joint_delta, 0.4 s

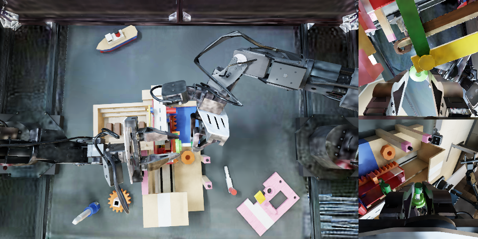R joints -24 8 10 53 74 -34, 6 -38 211, -67 36 -65, -70 -5 71, 13. L joints -5 3 53 -11 -58 27, -3 11 206, 6 -100 0, 93 6 36, 32. Camera 0 1 699, 12 0 -99, 1 -100 0

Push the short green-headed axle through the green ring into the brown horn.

R502506492501497502487 L500500500500500500468
